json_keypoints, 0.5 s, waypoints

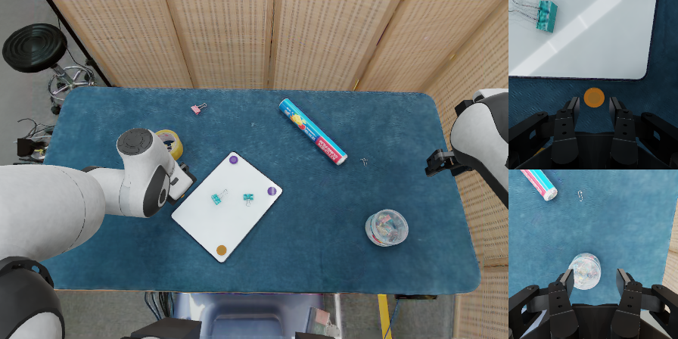R 513 -402 291, 0 0 -100, 13 -99 0, 50. L 473 266 50, 0 1 -100, -84 54 0, 37. Camera 245 5 861, 37 3 -93, 10 -99 1
{"right": {"points": [513.9, -401.7, 411.3, 508.9, -366.9, 291.3, 517.8, -436.4, 291.2]}, "left": {"points": [472.5, 264.9, 170.1, 449.2, 281.4, 50.1, 496.9, 250.6, 50.0]}}

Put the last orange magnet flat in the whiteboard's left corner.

{"right": {"points": [513.7, -401.5, 411.2, 508.8, -366.7, 291.2, 517.7, -436.3, 291.1]}, "left": {"points": [477.0, 266.0, 147.1, 449.9, 287.4, 27.2, 504.0, 245.6, 27.0]}}
